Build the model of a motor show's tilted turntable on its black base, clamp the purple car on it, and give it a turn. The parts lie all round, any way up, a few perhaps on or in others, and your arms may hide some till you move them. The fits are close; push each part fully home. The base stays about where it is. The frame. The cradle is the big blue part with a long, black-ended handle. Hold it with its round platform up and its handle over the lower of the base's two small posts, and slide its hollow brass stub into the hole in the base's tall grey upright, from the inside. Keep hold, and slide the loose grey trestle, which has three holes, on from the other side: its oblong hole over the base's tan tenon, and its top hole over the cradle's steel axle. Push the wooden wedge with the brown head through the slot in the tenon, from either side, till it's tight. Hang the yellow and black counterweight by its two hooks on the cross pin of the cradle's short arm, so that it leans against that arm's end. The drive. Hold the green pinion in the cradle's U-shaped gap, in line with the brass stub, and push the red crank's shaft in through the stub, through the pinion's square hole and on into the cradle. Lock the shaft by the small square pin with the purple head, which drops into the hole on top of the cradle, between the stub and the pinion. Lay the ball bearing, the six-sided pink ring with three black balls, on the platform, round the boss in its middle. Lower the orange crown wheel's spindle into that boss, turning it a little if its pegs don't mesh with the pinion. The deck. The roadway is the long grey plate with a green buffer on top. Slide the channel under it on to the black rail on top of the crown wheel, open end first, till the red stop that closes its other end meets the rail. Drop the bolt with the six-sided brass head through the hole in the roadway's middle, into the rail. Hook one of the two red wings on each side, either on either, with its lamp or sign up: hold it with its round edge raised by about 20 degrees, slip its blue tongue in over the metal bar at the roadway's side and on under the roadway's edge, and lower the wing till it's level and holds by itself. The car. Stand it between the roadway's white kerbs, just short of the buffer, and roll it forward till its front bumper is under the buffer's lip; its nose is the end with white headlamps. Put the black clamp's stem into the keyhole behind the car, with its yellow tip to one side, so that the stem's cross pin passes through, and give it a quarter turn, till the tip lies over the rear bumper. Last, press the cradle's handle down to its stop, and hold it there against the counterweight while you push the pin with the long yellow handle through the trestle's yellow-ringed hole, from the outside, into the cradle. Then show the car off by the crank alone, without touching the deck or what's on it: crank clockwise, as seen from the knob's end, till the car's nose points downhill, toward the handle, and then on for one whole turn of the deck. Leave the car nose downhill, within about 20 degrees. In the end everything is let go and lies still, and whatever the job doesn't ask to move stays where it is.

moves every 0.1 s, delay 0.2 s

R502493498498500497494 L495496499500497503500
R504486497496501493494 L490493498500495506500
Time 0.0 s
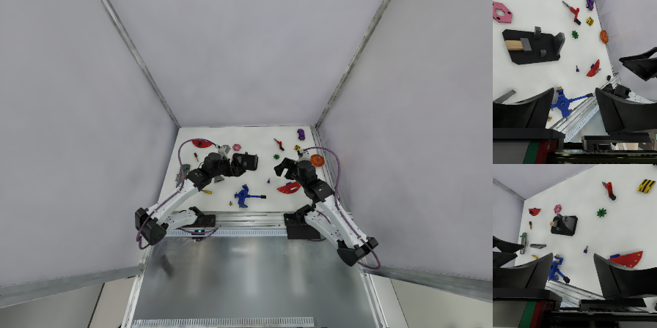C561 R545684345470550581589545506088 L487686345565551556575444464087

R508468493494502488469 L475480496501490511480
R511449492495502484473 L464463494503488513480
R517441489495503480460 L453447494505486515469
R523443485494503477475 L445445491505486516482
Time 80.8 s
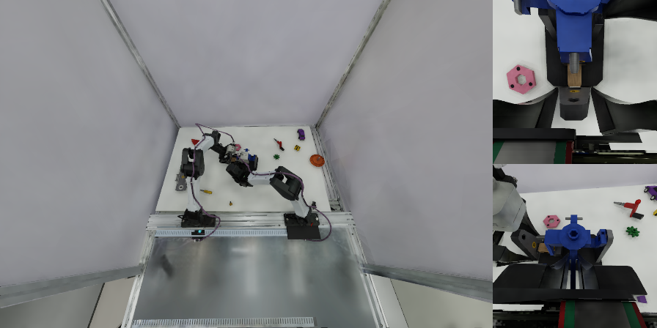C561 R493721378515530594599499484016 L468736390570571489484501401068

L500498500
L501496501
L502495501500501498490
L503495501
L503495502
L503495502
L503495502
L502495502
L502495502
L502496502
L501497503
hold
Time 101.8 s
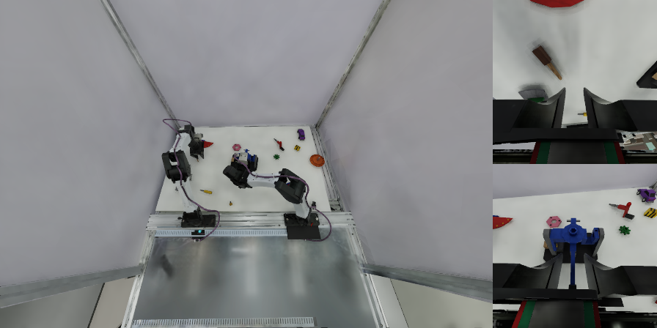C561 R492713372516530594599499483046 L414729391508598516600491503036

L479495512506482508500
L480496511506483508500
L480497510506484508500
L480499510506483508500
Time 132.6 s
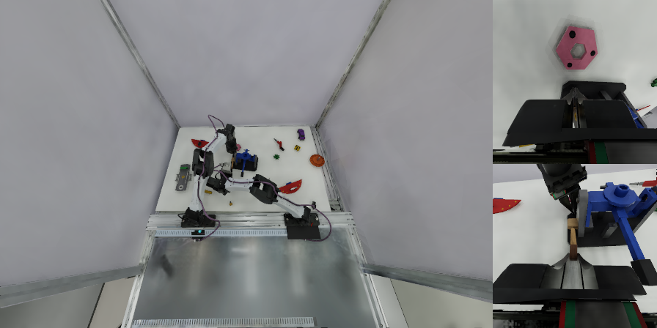C561 R468731368521529593598500478016 L476738404523595522596475508000

R504505503502502498490 L500509498
R502500502 L500509498
R500497501 L500509498
R499497501 L500509498
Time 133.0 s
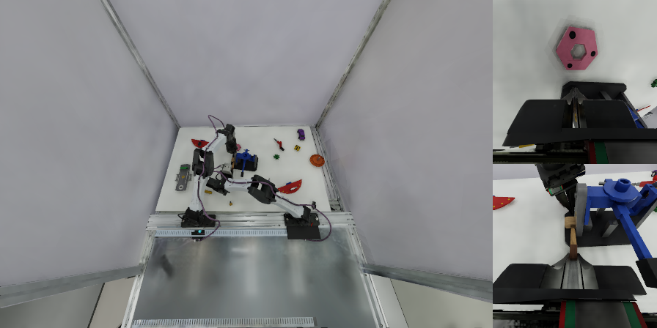C561 R469735369524526593597497476016 L476738404523595522596475508000

R498497500 L500509498
R498498500 L500509498
R498498500 L500509498
R498498500 L500509498
R498498500 L500509498
R498498500 L500509498
L500509498
L500509498
L500509498
R500499501 L500509498
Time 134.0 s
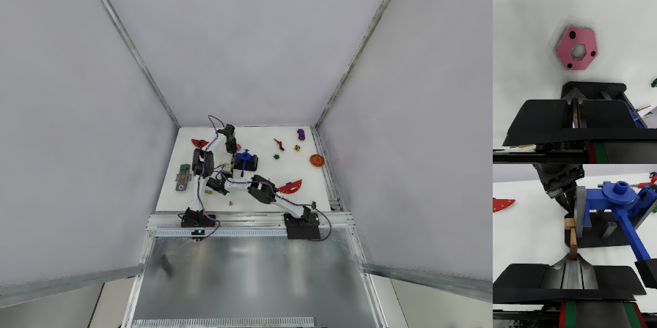C561 R469734369524525594597497475016 L476738404523595522596475508000

R500499502 L500509498
R500499503 L500509498
R500499504 L500509498
R501499505498500500490 L500509498
R501499505 L500509498
R501499503 L500509498
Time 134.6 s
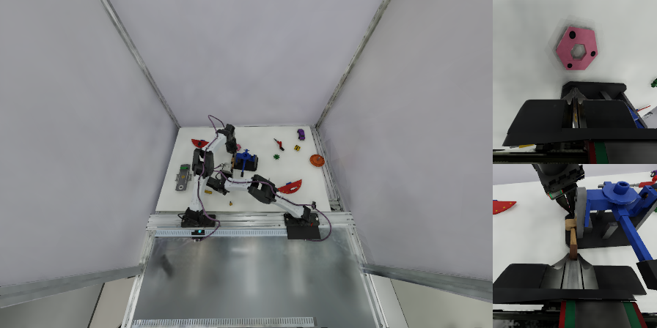C561 R469734370524525594597499475016 L476738404523595522596475508000

L500509498
L500509498
L500509498
L500509498
L500509498
L500509498
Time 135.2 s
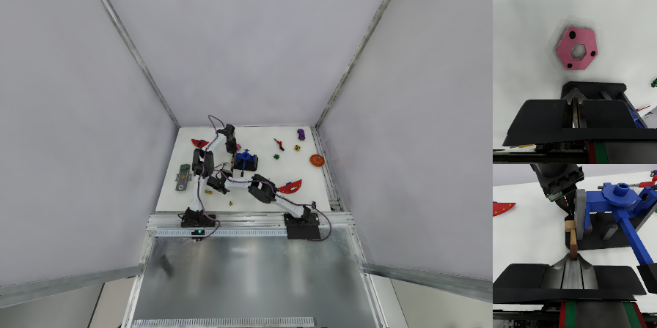C561 R469733370525525594597499475016 L476738404523595522596475508000

L500509498
R498500499 L500509498
R498500498 L500509498
R498500498 L500509498
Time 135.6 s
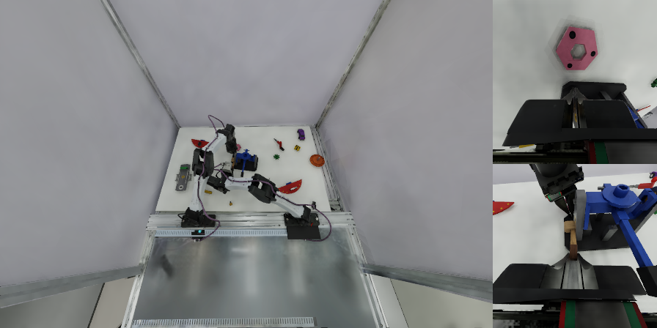C561 R470734371525526593597497475016 L476738404523595522596475508000

L500509498
L500509498
R500499500498500501490 L500509498
R500499502497500501490 L500509498
R501500504497500501490 L500509498
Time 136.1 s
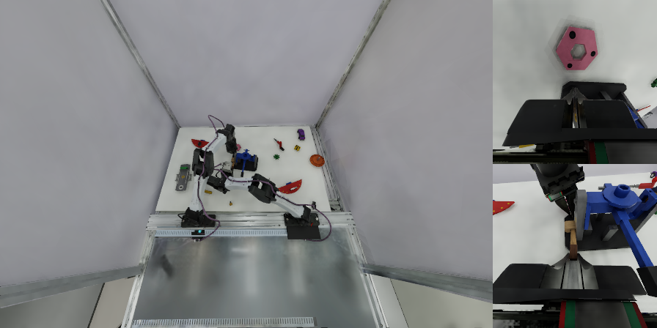C561 R470733371525526593597497475016 L476738404523595522596475508000

R502501505 L500509498
R502503506 L500509498
R503503507 L500509498
R503502509 L500509498
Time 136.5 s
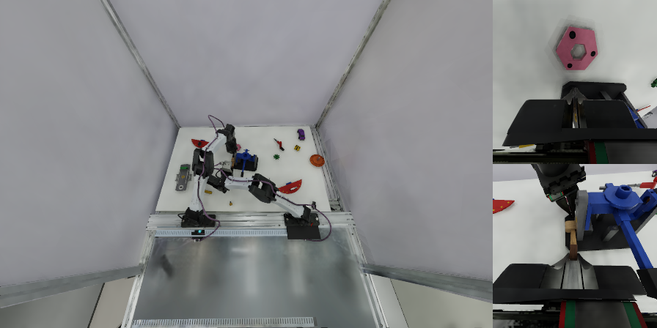C561 R469733371525528593597497475016 L476738404523595522596475508000

R503502509 L500509498
R503502507 L500509498
R502502505 L500509498
R502502503 L500509498
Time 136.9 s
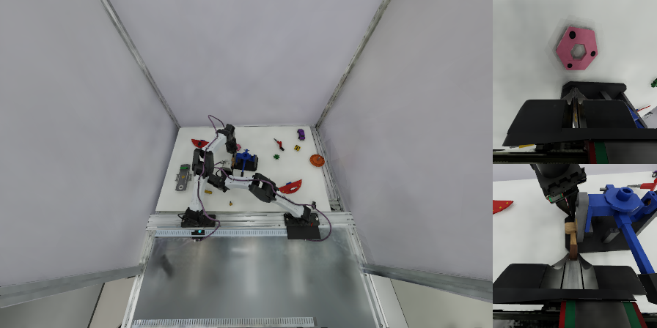C561 R470733373525528593597496475016 L476738404523595522596475508000

R502502503 L500509498
R502502502 L500509498
R501502502 L500509498
R501502501 L500509498
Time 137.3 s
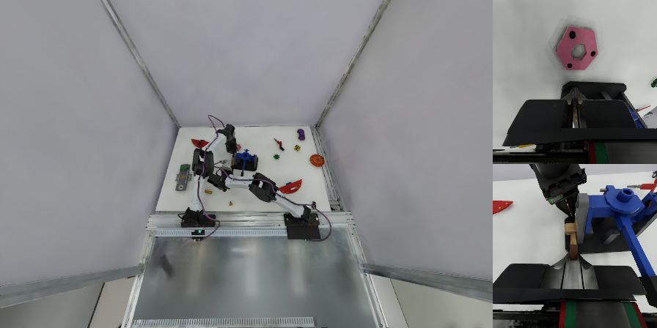C561 R470733373525529593597496475016 L476738404523595522596475508000

R501502500 L500509498
R501503500 L500509498
R501502500 L500509498
R501502500 L500509498
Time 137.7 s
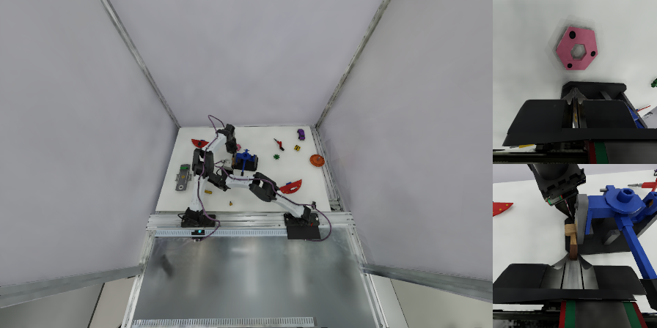C561 R470733374525529593597498475016 L476738404523595522596475508000

R501502499 L500509498
R501502499 L500509498
R501502500 L500509498
R501502500 L500509498
R501502500 L500509498
R501500501 L500509498
R502498502 L500509498
R502499504 L500509498
R502500505 L500509498
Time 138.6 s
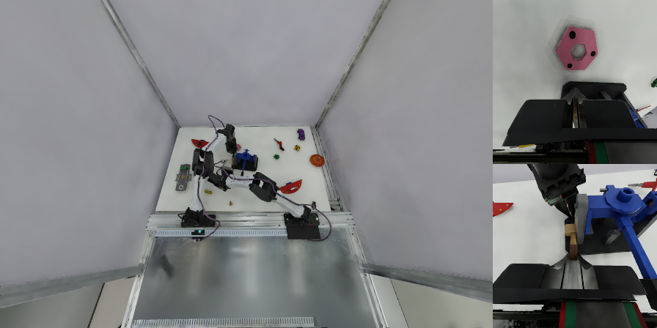C561 R470733374524529593597498475016 L476738404523595522596475508000

R502501506 L500509498
R502502506 L500509498
R502501507 L500509498
R503501508 L500509498
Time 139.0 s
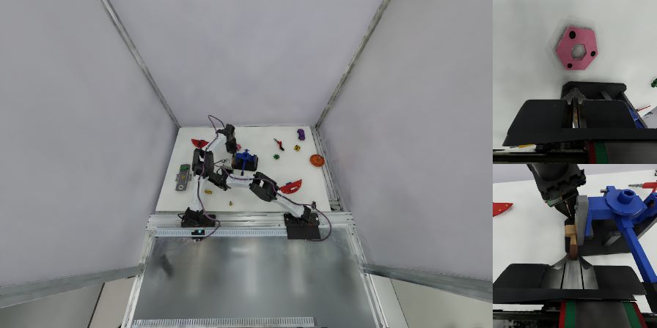C561 R470733375524529593597498475016 L476738404523595522596475508000

R502500507 L500509498
R502500507 L500509498
R502500506 L500509498
R502500505 L500509498
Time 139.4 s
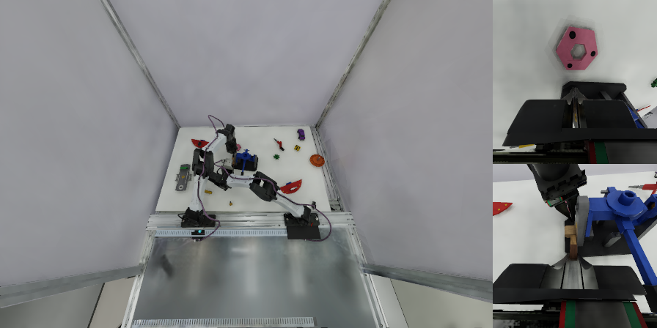C561 R470733375524529593597497476016 L476738404523595522596475508000

R501500504 L500509498
R501500504 L500509498
R501500503 L500509498
R501500502 L500509498
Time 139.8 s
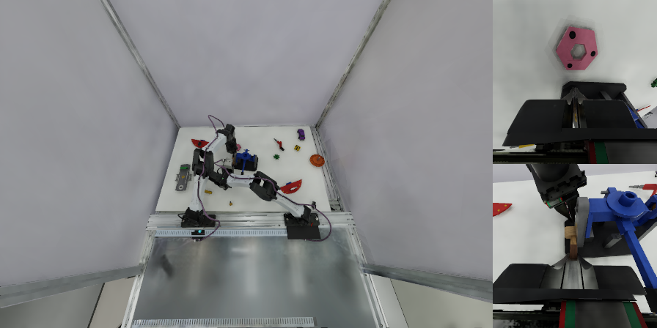C561 R471733376524529593597497476016 L476738404523595522596475508000

L500509498
L500509498
L500509498
L500509498
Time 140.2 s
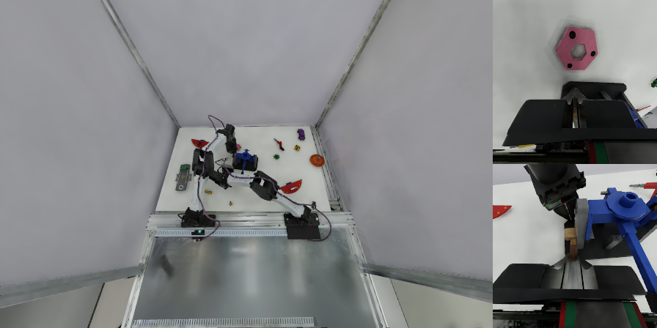C561 R471733377524529592597499475016 L476738404523595522596475508000

L500509498
L500509498
R500501501 L500509498
R501501504 L500509498
R501502505 L500509498
R501502505 L500509498
R502503506 L500509498
R502503507 L500509498
R502504508 L500509498
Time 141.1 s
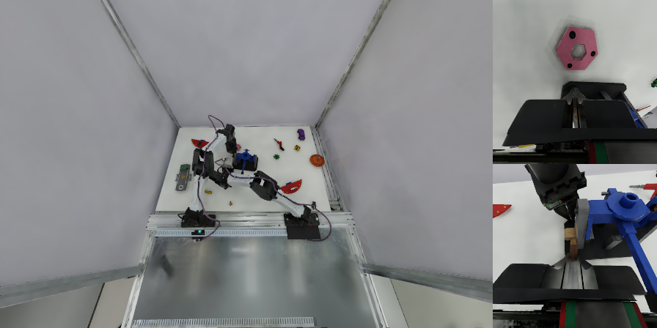C561 R471733377524529592597497475015 L476738404523595522596475508000

R503504509 L500509498
R502504510 L500509498
R501504511 L500509498
R502503512 L500509498
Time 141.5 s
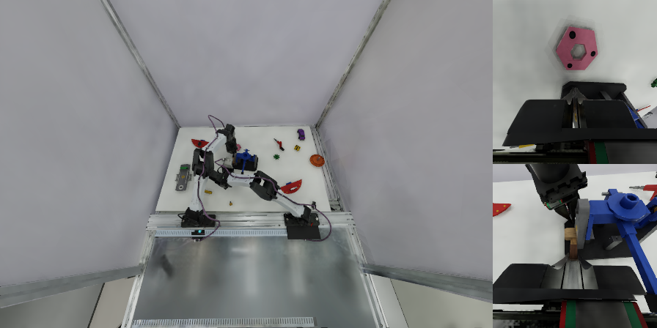C561 R471733377524529593597496476015 L476738404523595522596475508000

R502502513 L500509498
R502501513 L500509498
R503501513 L500509498
R503500513 L500509498
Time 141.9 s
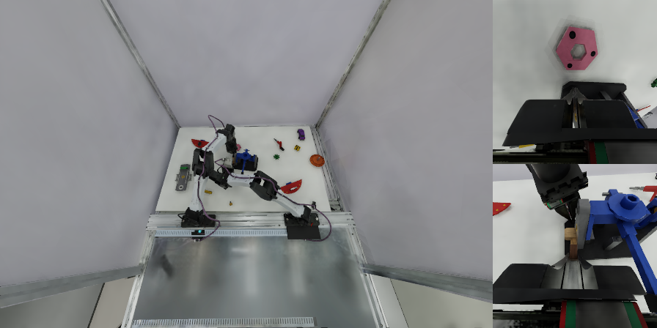C561 R471733377524529593597496476015 L476738404523595522596475508000

R503499513 L500509498
R503499513 L500509498
R502498513 L500509498
R502497513 L500509498
R502497513 L500509498
R503497513 L500509498
R503497513 L500509498
R503498513 L500509498
R503499512 L500509498
R503500512 L500509498
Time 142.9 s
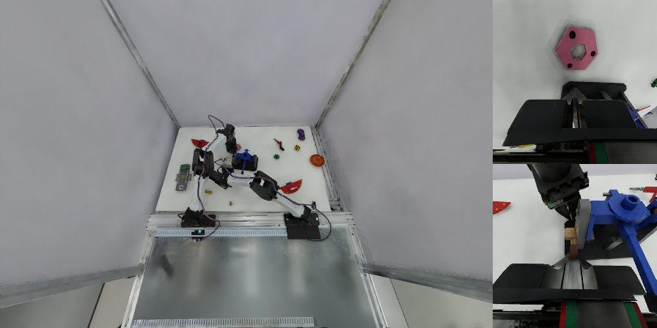C561 R471733377524529593597495477015 L476738404523595522596475508000

R502501513501501503490 L500509498
R502501512501501503490 L500509498
R502501513501502503490 L500509498
R502501512501502503490 L500509498
R502501513501502503490 L500509498
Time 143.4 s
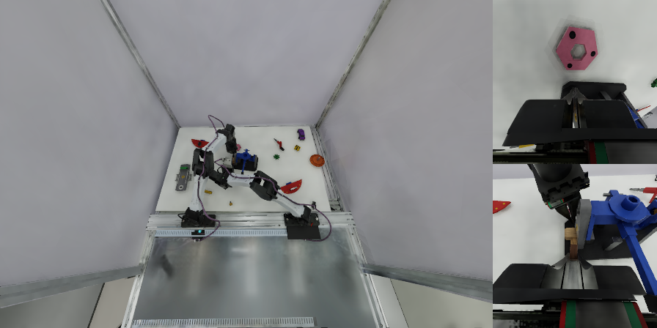C561 R471733377524529593597494477015 L476738404523595522596475508000

R502500512501502503490 L500509498
R502501512501502503490 L500509498
R502501512501502503490 L500509498
R502501512501502503490 L500509498
R502501512501502503490 L500509498
R502501512501502503490 L500509498
R502500512501502503490 L500509498
R502501512501502503490 L500509498
R502500512501502503490 L500509498
R501500506500501502490 L500509498
R500500499500500500490 L500509498
L500509498
L500509498
R500500499500500500531 L500509498
R500500499500500500531 L500509498
R500500500500500500528 L500509498
R500499498 L500509498
R498499496 L500509498
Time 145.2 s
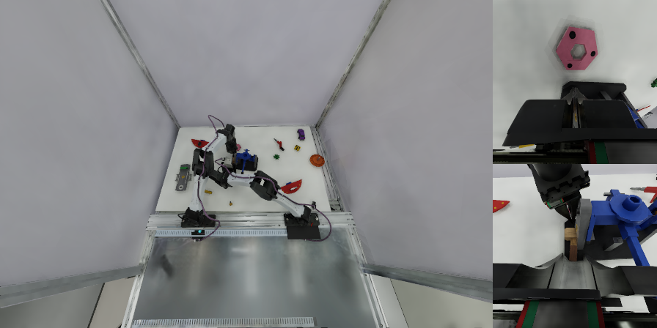C561 R471734378524530592597494477044 L476738404523595522596475508000

R498499496 L500509498
R499499497 L500509498
R499497493 L500509498
R497496489 L500509498
R495493483 L500509498
R494490479 L500509498
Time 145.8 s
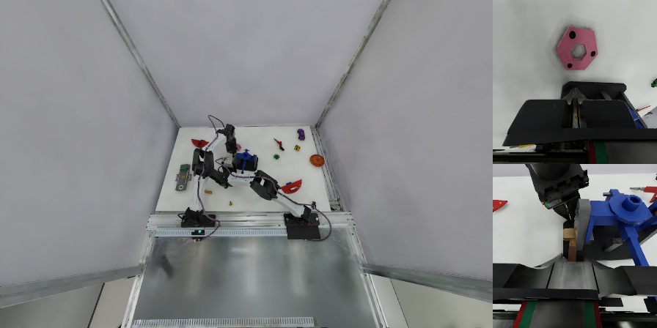C561 R472734378524531592597493477045 L476738404523595522596475508000

R493487479501501502500 L500509498
R493484483500502504500 L500509498
R495483487500502504500 L500509498
R498487492500502504500 L500509498
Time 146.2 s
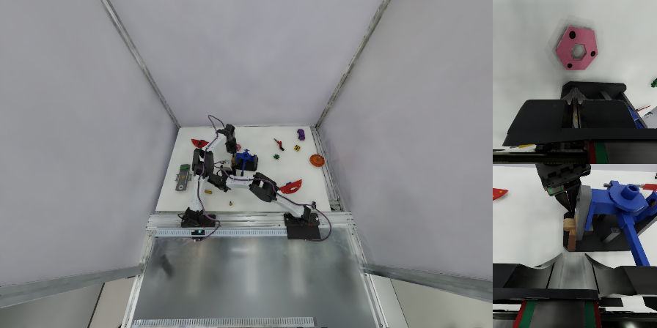C561 R470735371523532592597491479045 L476738404523595522596475508000

R500490495495500505500 L500509498
R500488498489498507500 L500509498
R499487502487497509500 L500509498
R500487504487497509500 L500509498
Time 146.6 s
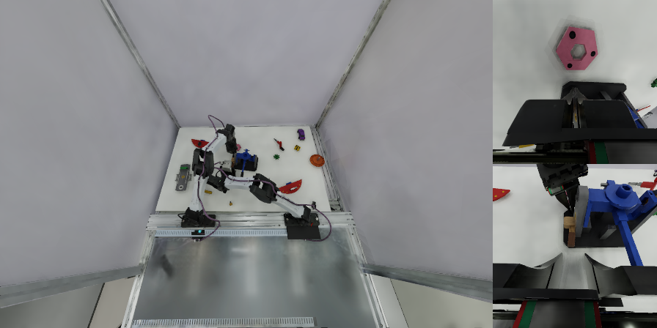C561 R470733369523535591597491479045 L476738404523595522596475508000

R502491508488497508500 L500509498
R502497506491498505500 L500509498
R500500503494498503500 L500509498
R496499500497498503500 L500509498
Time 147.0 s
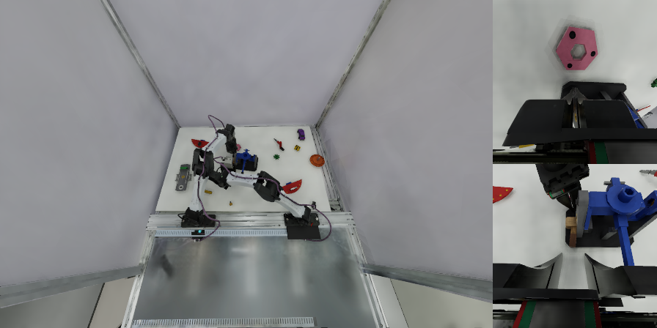C561 R470730370518546587598497481045 L476738404523595522596475508000

R496497500498498502500 L500509498
R496496500 L500509498
R496494500 L500509498
R496493500500500503500 L500509498
